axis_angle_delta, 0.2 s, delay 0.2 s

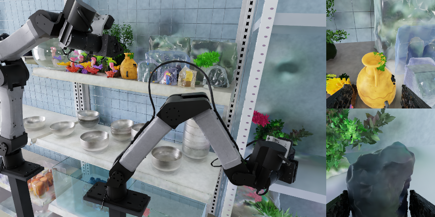R 210 -749 149, 85 -52 -9, -51 -85 12, 59. L 179 -133 476, 95 -25 -18, -26 -97 -2, 50. Camera -476 -515 507, 91 27 -31, 30 -95 5

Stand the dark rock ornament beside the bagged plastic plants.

right position: 0.3 -0.2 -0.4; rotation: -0.82 -0.35 0.46 2.8; gripper: 1.8
left position: 0.0 0.0 0.0; gripper: 5.0
